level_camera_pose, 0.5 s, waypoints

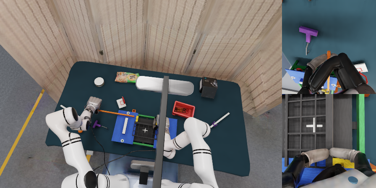R 107 1121 353, -39 92 -3, 16 10 98, 0, tips 15 98 106, 5 108 145, -8 77 94, -25 82 78, -43 75 77. L -275 1121 457, 28 94 -20, 15 16 98, 7, tips 15 97 109, 43 107 137, 34 76 79, 51 74 70, 61 80 51. Camera 1205, 2 89 46, 100 -2 0
R527780338461592497516510598000t500500500i500500500m500500500r500500500l500500500 L431780364528594480515516598007t500500500i500500500m500500500r500500500l500500500

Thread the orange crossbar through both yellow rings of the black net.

L432781364529594483515512598000
